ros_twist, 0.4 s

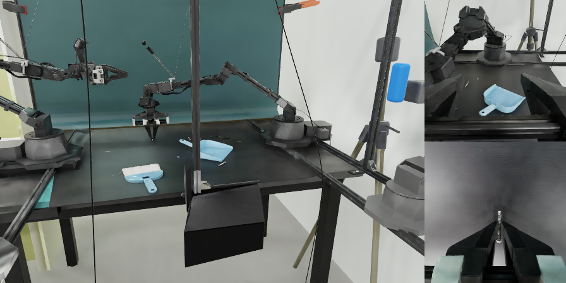R 157 90 22, -2 -1 -100, 0 -100 1, 3. L 0 179 309, 1 -100 0, -100 -1 3, 65. Camera -1128 133 425, 92 -22 -32, -23 -97 0

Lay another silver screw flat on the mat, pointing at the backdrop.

right_twist: {linear: {x: 0.002, y: -0.009, z: -0.015}, angular: {x: -0.01, y: 0.00, z: 0.00}}
right_gripper: {position: 0.001}
left_twist: {linear: {x: 0.000, y: 0.000, z: 0.000}, angular: {x: 0.00, y: 0.00, z: 0.00}}
left_gripper: {position: 0.065}
